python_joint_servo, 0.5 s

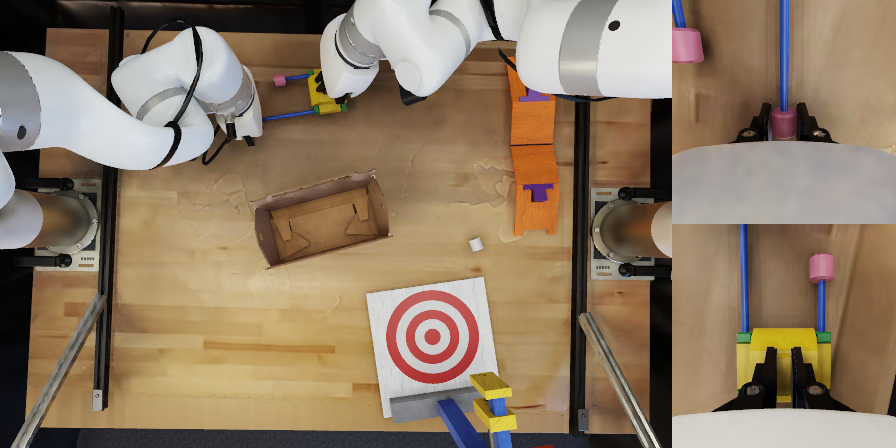R joints -30 30 6 76 17 30 130, 257 43 70, -5 34 -94, 99 17 0, 10. L joints -1 7 29 37 -10 29 207, 198 179 31, 0 -5 -100, -98 -18 1, 21. Camera -20 20 860, 3 0 -100, 2 -100 0
right.servo_j([-0.523, 0.525, 0.100, 1.321, 0.303, 0.527, 2.262])
right.gripper.move(0.010)
left.servo_j([-0.025, 0.122, 0.510, 0.649, -0.179, 0.501, 3.605])
left.gripper.move(0.021)

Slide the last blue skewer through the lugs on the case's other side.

right.gripper.move(0.000)
left.servo_j([0.007, 0.283, 0.441, 0.866, -0.252, 0.570, 3.599])
left.gripper.move(0.000)
